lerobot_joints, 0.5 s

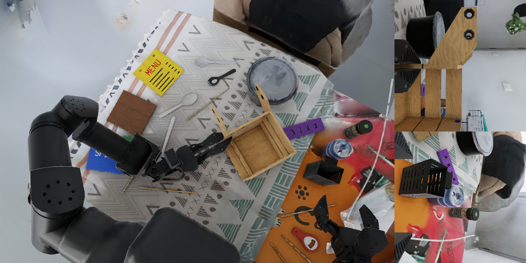R joints 28 -11 -36 -155 -6 68 44, 370 -345 134, 77 22 -60, 27 -96 -1, 108. L joints -51 48 -119 -104 29 -42 58, 373 27 92, 85 -53 0, -53 -85 0, 7. Camera 164 18 1035, 19 11 -98, 49 -87 0
{"right_j1.pos": 28.3, "right_j2.pos": -10.9, "right_j3.pos": -35.5, "right_j4.pos": -154.8, "right_j5.pos": -6.2, "right_j6.pos": 68.5, "right_j7.pos": 43.6, "right_grip.pos": 100, "left_j1.pos": -50.8, "left_j2.pos": 48.1, "left_j3.pos": -119.3, "left_j4.pos": -103.7, "left_j5.pos": 28.7, "left_j6.pos": -41.8, "left_j7.pos": 58.2, "left_grip.pos": 7}

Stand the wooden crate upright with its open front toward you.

{"right_j1.pos": 28.3, "right_j2.pos": -10.9, "right_j3.pos": -35.5, "right_j4.pos": -154.8, "right_j5.pos": -6.2, "right_j6.pos": 68.5, "right_j7.pos": 43.6, "right_grip.pos": 100, "left_j1.pos": -49.5, "left_j2.pos": 46.7, "left_j3.pos": -119.1, "left_j4.pos": -100.6, "left_j5.pos": 28.7, "left_j6.pos": -43.3, "left_j7.pos": 58.1, "left_grip.pos": 0}
